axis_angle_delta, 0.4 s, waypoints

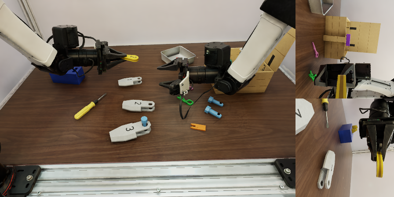R 322 -32 83, 22 96 -15, 19 11 98, 54. L 372 103 133, 24 -96 -15, 5 -15 99, 10. Camera -215 10 454, 75 1 -66, -1 -100 -3

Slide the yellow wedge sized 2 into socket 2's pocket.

right position: 1.7 0.3 5.1; rotation: 0.49 -0.87 -0.09 12.7; gripper: 5.4
left position: -1.3 -1.7 0.2; rotation: -0.93 -0.35 0.03 9.2; gripper: 0.0
